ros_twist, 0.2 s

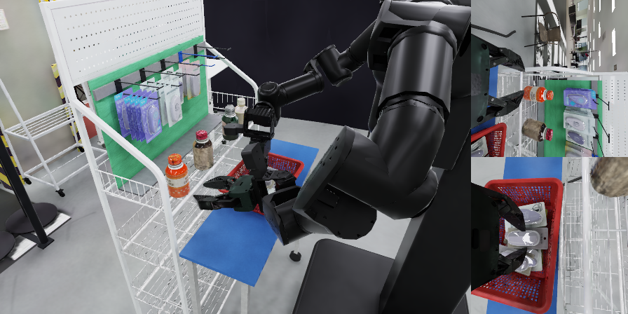R 363 7 -62, -4 8 -100, 4 -100 -8, 57. L 416 315 87, 96 0 -29, 0 -100 0, 54. Camera 50 872 618, 36 -76 -54, -91 -42 0

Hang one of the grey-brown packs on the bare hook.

right_twist: {linear: {x: -0.003, y: 0.000, z: -0.001}, angular: {x: -0.01, y: 0.03, z: -0.01}}
right_gripper: {position: 0.023}
left_twist: {linear: {x: 0.000, y: 0.000, z: 0.000}, angular: {x: 0.00, y: 0.00, z: 0.00}}
left_gripper: {position: 0.055}
